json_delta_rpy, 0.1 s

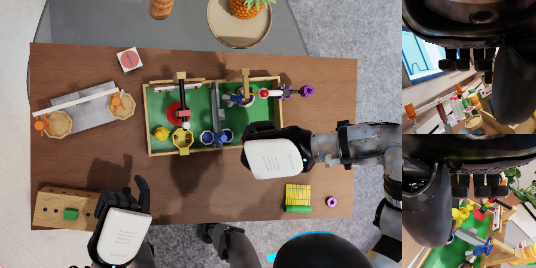R 267 -51 336, 23 16 -96, 38 -92 -6, 17, tips -30 -79 203, -27 -113 212, -11 -72 124, 12 -75 124, 33 -86 130. L 180 195 316, 68 -12 -72, 60 -47 64, 32, tips 4 77 200, 4 127 207, 10 76 122, 32 81 120, 54 87 122. Camera 314 189 1016, -4 -18 -98, 3 -98 18

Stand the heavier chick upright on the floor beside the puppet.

{"right": {"position": {"x": 7.3, "y": -1.4, "z": -7.3}, "rotation": {"roll": -0.9, "pitch": -1.1, "yaw": -1.3}, "grip": 0.07}, "left": {"grip": 0.29}}
